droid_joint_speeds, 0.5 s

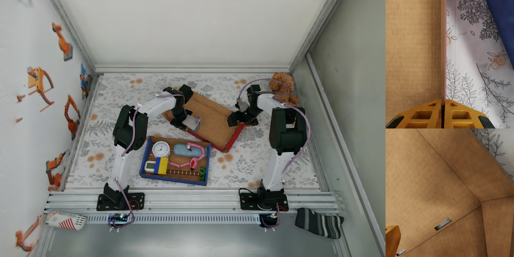R joints 5 114 78 -50 -18 -7, 370 -233 33, 4 31 -95, 21 -93 -29, 84. L joints -35 129 104 -62 15 90, 348 30 38, -11 -26 -96, -83 55 -5, 2. Camera -179 -1 946, 50 0 -87, 0 -100 0

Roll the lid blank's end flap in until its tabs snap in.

[0.05, -0.12, -0.18, 0.16, 0.01, 0.76, 0.38, 0.00, 0.01, 0.01, -0.01, 0.00, 0.01, 1.00]
